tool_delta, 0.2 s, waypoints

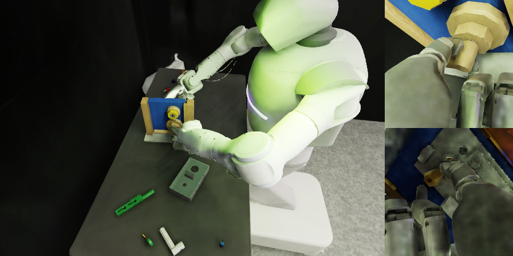R -106 745 810, -5 64 -76, 100 -3 -9, 34, tips -52 -68 200, -49 -110 198, -29 -73 101, -9 -76 96, 11 -84 87. L -91 744 712, -33 12 94, 15 99 -7, 16, tips -42 85 192, -44 113 194, -23 80 98, -2 81 92, 15 86 84. Camera 826, 0 72 70, 100 0 0

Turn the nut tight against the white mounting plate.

R501501502499501502503t500500500i500501500 L500500500500500500484t500500500m500500500
